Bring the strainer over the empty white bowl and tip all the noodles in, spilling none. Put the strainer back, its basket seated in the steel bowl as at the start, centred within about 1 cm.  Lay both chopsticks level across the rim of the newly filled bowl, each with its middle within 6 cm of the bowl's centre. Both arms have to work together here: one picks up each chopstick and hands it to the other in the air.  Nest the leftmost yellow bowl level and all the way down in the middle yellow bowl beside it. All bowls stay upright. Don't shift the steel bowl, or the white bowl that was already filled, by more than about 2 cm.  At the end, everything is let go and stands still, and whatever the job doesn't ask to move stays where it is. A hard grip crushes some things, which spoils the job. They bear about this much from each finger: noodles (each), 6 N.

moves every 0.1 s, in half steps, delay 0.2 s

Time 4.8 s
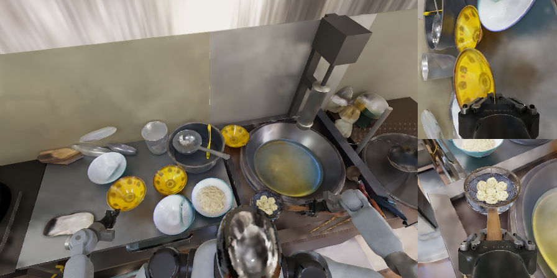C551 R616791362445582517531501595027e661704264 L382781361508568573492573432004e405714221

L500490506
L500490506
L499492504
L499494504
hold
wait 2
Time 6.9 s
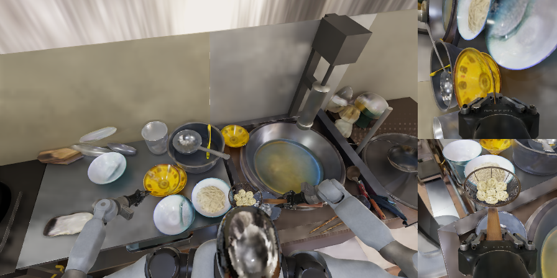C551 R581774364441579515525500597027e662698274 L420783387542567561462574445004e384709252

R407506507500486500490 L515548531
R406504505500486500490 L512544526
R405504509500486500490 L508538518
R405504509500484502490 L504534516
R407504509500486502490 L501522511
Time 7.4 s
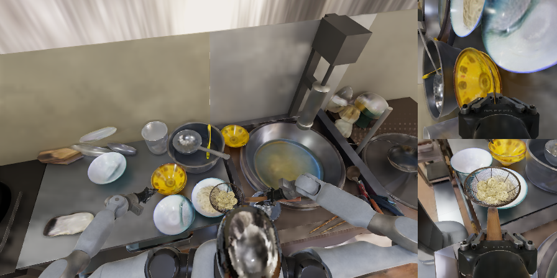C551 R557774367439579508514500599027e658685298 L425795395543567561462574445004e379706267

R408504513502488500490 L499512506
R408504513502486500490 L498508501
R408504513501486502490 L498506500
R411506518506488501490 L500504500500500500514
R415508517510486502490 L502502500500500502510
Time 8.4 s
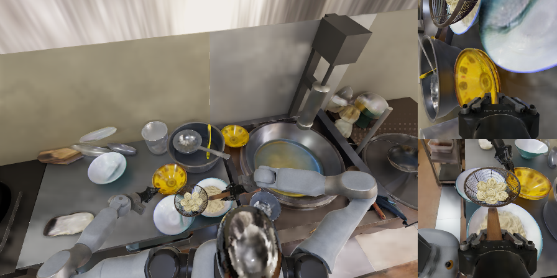C551 R510776373434575501489489599027e634681340 L426798397542567561462574445013e379704270

R421514517520486503490 L472458458
R421512519519484505490 L470436457e521506427
R425512520519486505490 L474416458e522500431
R444510519515490504490 L480416472
R460506510510494502490 L488426482
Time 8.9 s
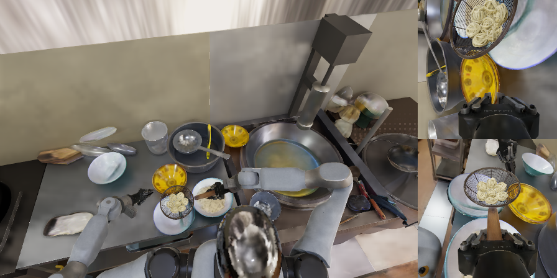C551 R493779377431572505478473594027e621684351 L420788390542567561462574445013e382707257

R481504510 L496460491
R492502506 L497490495
R499502506 L498506493
R499500506 L498506493
R499500506 L498506493
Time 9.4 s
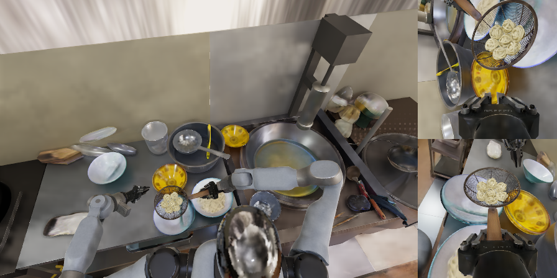C551 R484780379430571506474466590027e615686355 L418772386542566562462575446013e385708249

R499500506 L497506495
R499500504 L497504497
L499504498
L499504498
hold
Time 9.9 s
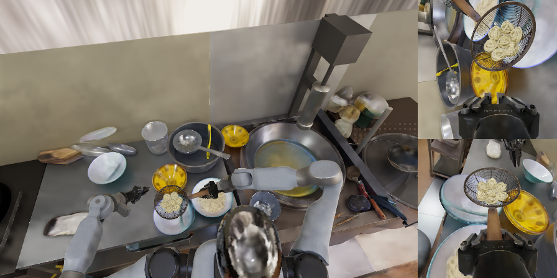C551 R484780379430571507474465590027e614686355 L418773386542567561462574445013e385708249

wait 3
R497502505510494502490
R495506511519490507490
R491508518531488508490
R490510524539484508490
R487502519539482508490
R487500517537484508490
R490492516535486507490
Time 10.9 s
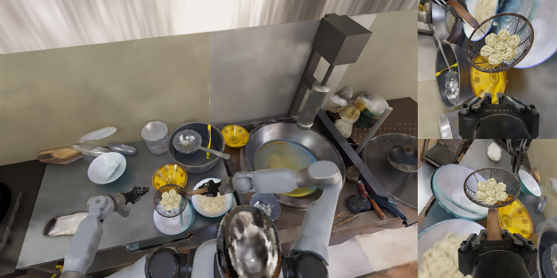C551 R481780386424563517468440574027e614688355 L418773385542567561461574445013e385708249

R489490510533488507490
R490486506533488507490
R491486502531488506490
R494484500531490506490
R494482499531490506490
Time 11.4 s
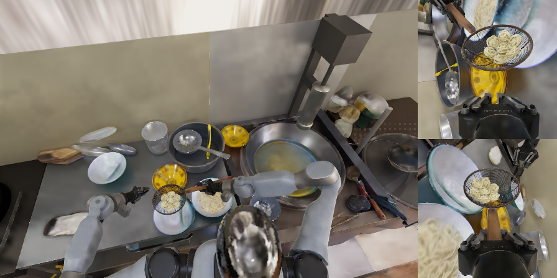C551 R478777391417549527465417544027e613689356 L418773385542567561461574445013e385708249

R493482494530488504490
R493480496532488504490
R493478494533488507490
R496480491531490506490
R499484489531490506490
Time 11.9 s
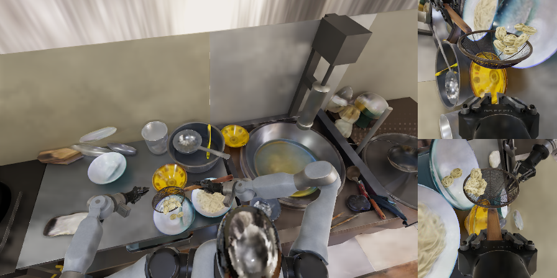C551 R476771391412535531467406513027e613689356 L418773385542567561462574445013e385708249

R497484487531490506490
R499482487532490504490
R500474485532490504490e491488502
R502478486524494504490
R501486488516496502490
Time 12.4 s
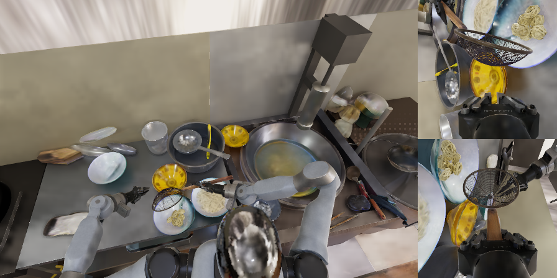C551 R474764389407520531473406480027e612690356 L418773385542567561462574445013e385708249

R502496492506498500490
hold
hold
R502504499
R502504499
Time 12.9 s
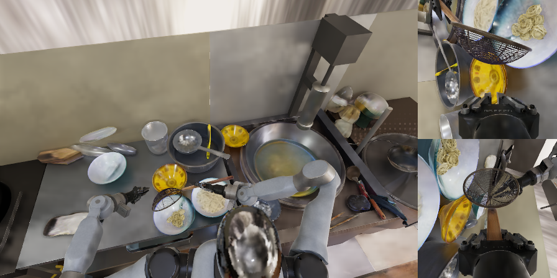C551 R474761388406515530476408471027e612688356 L418773385542567561462574445013e385708249

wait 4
R524490502491504496490
R548480504480506491490
R586466503466514487490
R610464499458520487490
R619474487456522493490
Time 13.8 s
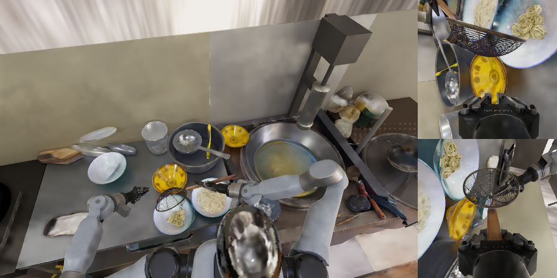C551 R482760388408525532469406483027e618682351 L418773385542567561462574445013e385708249

R620490481458526495490
R622506474457530497490e601502390
R621510469458530502490e597518380
R621516469458532504490
R621516471458532502490
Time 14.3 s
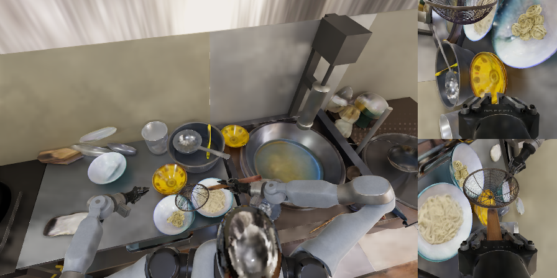C551 R514758384419545538465411530027e642673326 L418773385542567561462574445013e385708249

R621514471460532502490
R622514474460534502490
R620514475460534504490
R619512477460534504490e528602359
R623514480460534502490e513618371
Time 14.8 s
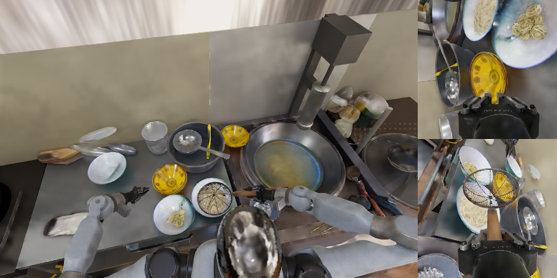C551 R546764375431561539480432571027e659683292 L418773385542567561462574445013e385708249

R624512484462534503490
R626514483462536503490
R629516481460536502490e484582434
R622520484462532503490e484564457
R616524489466530504490
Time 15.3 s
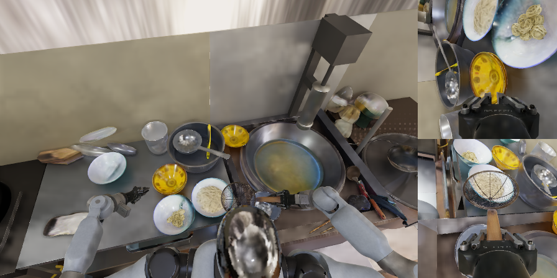C551 R577769367442575531505465594027e661705265 L418773385542567561462574445013e385708249

R608540491472524503490
R601552493476520504490
R589566490478516505490
R583572492483512504490
R562556493489508503490
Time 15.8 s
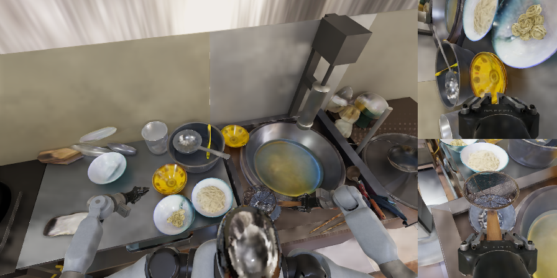C551 R604779363445581522526492596027e659713260 L418773385542567561462574445013e385708249

R545540495491506502490
R521520497e505478512
R508508500e504484507
hold
hold
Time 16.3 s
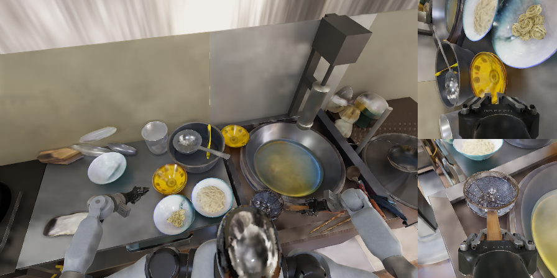C551 R615789362444581518531500595027e660709262 L418773385542567561462574445013e385708249

hold
R500514500
R500528500
R501546496
R501556496
R504558493
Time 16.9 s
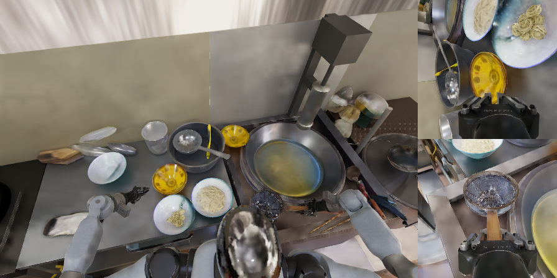C551 R615792363444581519531500595027e661707264 L418773385542567561462574445013e385708249

R509554490
R509538490
R509526490
R502514492498500500516
R502510492498500500516
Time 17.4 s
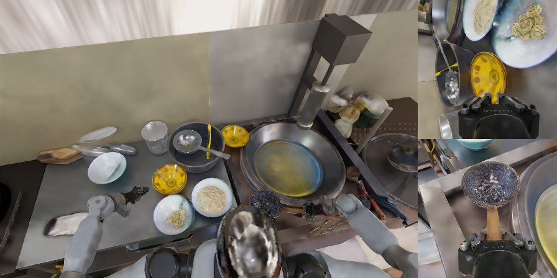C551 R616803363444581519531500595027e662701270 L418773385542567561462574445013e385708249

R501506494498500500513
R501504496
R501504496
R501504496
R501504496
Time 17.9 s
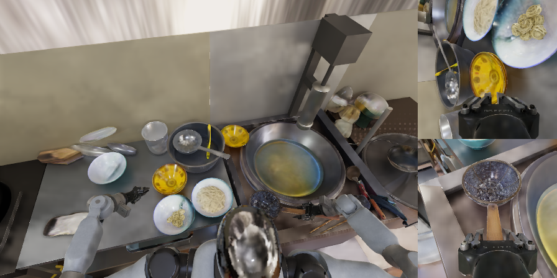C551 R616804362444581518531500595041e662700270 L418773385542567561462574445013e385708249

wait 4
R493480502
R486460505
R489432518505494497500
R501420521504488493500
R540428529503480486489
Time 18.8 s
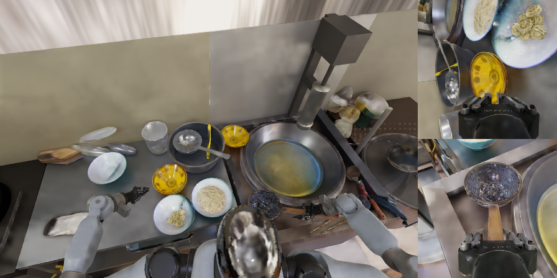C551 R615800361445582517531501595041e662702269 L418773385542567561462574445013e385708249

R575442530505472479489
R614462529506466470483
R632476526505462466488
R642496518503462466493
R638508509503462466500
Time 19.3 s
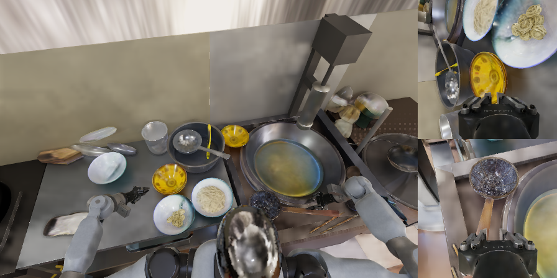C551 R632787366458591507506495600026e662696275 L418773385542567561462574445013e385708249

R633528487501462465500
R624538476502462468500
R607552460502464469500
R592560449501466471500
R548552465500478484500
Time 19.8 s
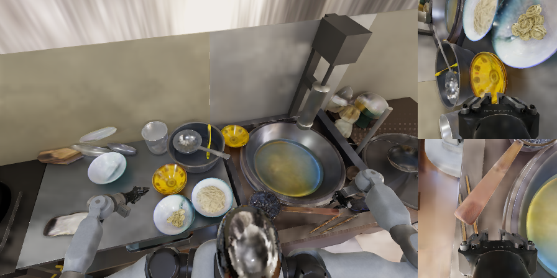C551 R668792364489599500467497594022e662690282 L418773385542567561462574445013e385708249

R512536486501492496500
R503516497
R500506498
R500500502
hold
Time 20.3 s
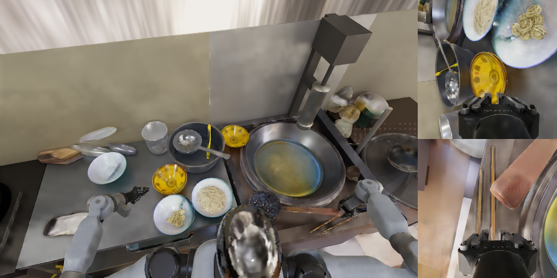C551 R678802358499600499455500590022e662694278 L418773385542567561462574445013e385708249

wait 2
R494510499 L520496501495498497500
R490520498 L539494502489496495500
R491530496 L573490504485496494505
R495532497 L594488505480494491505
R499524496 L607486503478496488507
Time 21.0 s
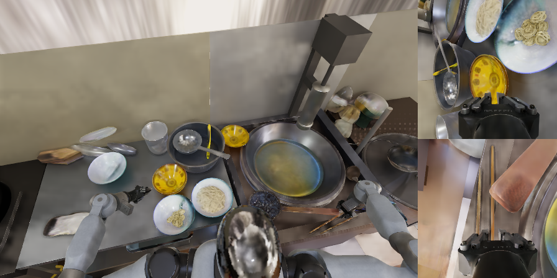C551 R676805358499600500455500589022e662693279 L422773386542569559466572439014e384707252

R501514496 L602486504480496491500
R502506500498500501478 L600486503480494491506
R502502500500500502478 L602484504480494491500
R504500501500500498488 L600486503478494490506
L599486501478494490505
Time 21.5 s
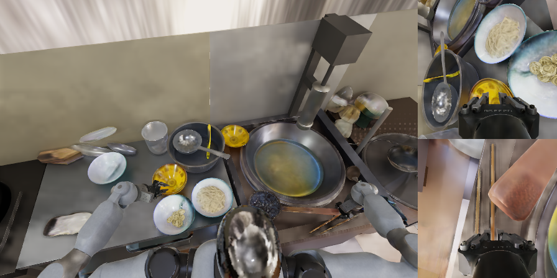C551 R676809358498600499455500589013e662691282 L445770387545575548477562425022e380704265

L596484498480494491506
L597486492480494491500
R498486508502504500500 L595486485480494491500
R498474516502506500500 L594486481480494491500
R494468564508522502500 L593484476482494489500
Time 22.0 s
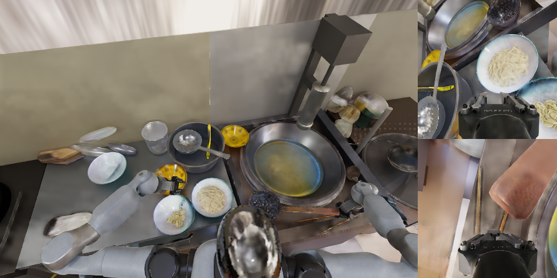C551 R676809358499600499455501590000e662691283 L472767386549580534491544411031e378699289

R489468607514538502500 L592486470482494489500
R473466605513536499500 L589488465480492491500
R450470582508532500500 L590488463480494491500
R411464547504518501500 L590488463480494491500
R382458519502506500500 L590488463480494491500
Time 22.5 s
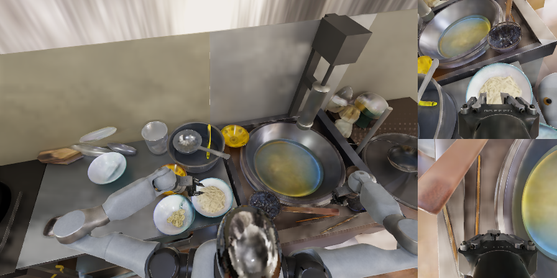C551 R671801377498600508481492598000e660685292 L496764379555580523502527404031e382694308

R361454503 L590490463482494491500
R352450497 L588492465482494491500
R351450493 L582496470484496492500e542464569
R352452491 L575500480487496495500
R353454485 L570506491490496498500
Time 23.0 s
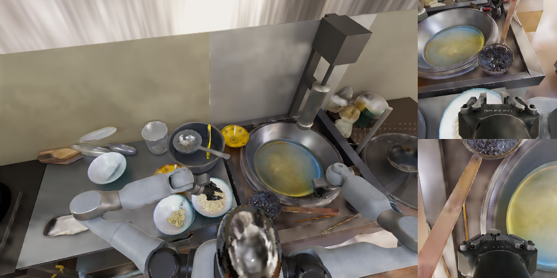C551 R640790381499600510488490599000e659681294 L519761370561578512511507401031e390690326

R354454481 L569508495493498496500
R357454480 L565512502e557468560
R358456482 L563516510e564456558
R360462481 L556522516
R361464479 L556522516
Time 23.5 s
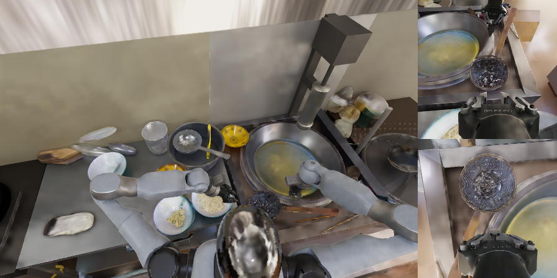C551 R604778377498600510489490599000e654673303 L538763368564576508513500401031e402685342

R397478484 L543516511e553472536
R430492490 L531508508e543458524
R469500494 L510506509
R494500499 L503502505
L501498504
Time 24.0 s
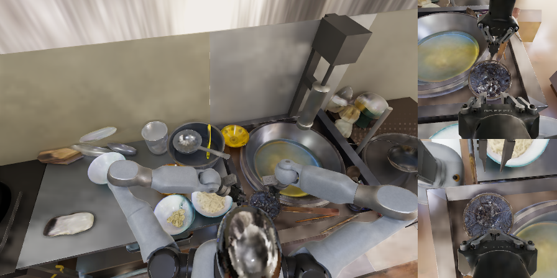C551 R578772373498600510487490599000e646665316 L549768370564577508513500401031e415678351

hold
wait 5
R524498502500500500514
R550496505498498500506
R592502505495500503507
R620508506495502505500e535512427
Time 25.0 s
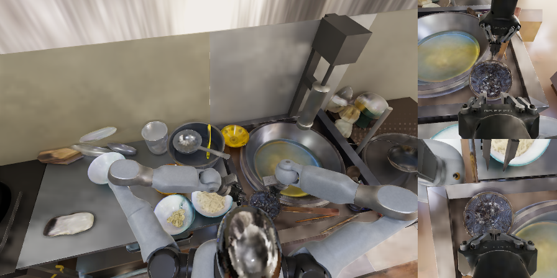C551 R581772373498600510485490598004e647665314 L549768371564577508513500401031e416678352

R633514503493504504509e535520427
R635514504493502502508
R634518501493502504508
R634520499493502504505
R634524499493504504500
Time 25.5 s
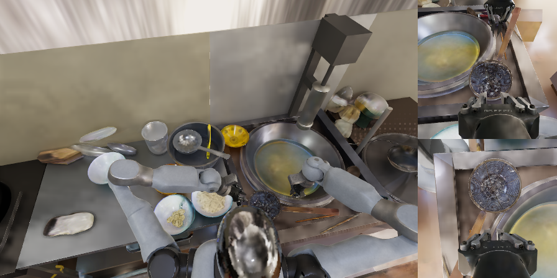C551 R611775374495600504484496599014e655670299 L549768371564577508513500401031e416677352

R633528497493504504500
R633532495493502502500
R634536491493502502500
R632542486493504502500
R631548482493504502500
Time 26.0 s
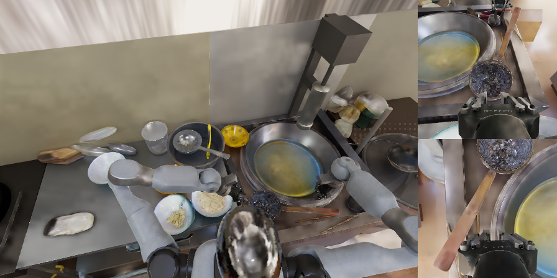C551 R644782374492600498483501598017e658677293 L549768371564577508513500401031e416677352

R627554481493502502500e494504540
R623556480491502502500e490508553
R602560481492502500500
R579566483
R541572486
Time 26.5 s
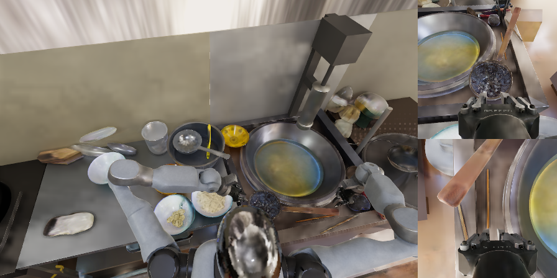C551 R672793370488599492482505598017e658680299 L549768371564577508513500401031e416677352

R518574488
R500558492
R498540493
R497518497
R498506500
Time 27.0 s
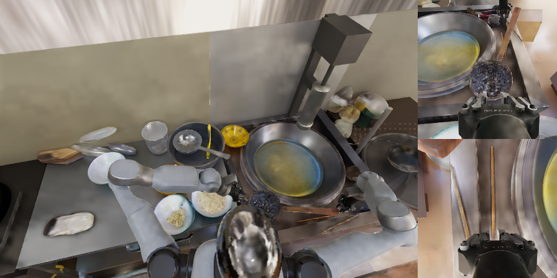C551 R682810367489599491484507598017e656686308 L549768371564577508513500401031e416677352

hold
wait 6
R500512502
R501526502
R500542498
R499550496
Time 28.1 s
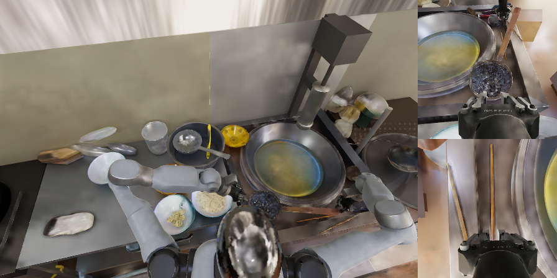C551 R682813367489599491483507598017e656687310 L549768371564577508513500401031e416677352

R498544493
R497532495
R499520498
R499512498e503514497
R500504498500498500483e504510493
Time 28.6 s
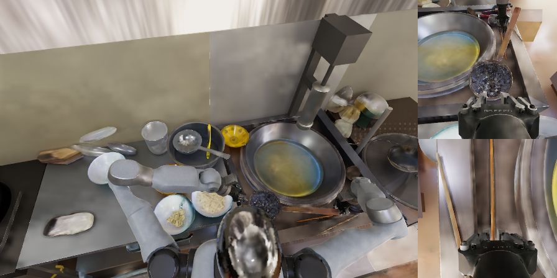C551 R681823367489599491483507598017e654692315 L549768371564577508513500401031e416677352

R500502498500500500483
R501500496498500500490
hold
hold
hold
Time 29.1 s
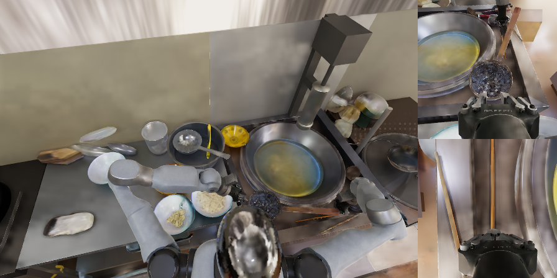C551 R681825367489599491483507598000e654694314 L549768371564577508513500401031e416677352

hold
hold
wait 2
R502492499
R502484500
R504458507
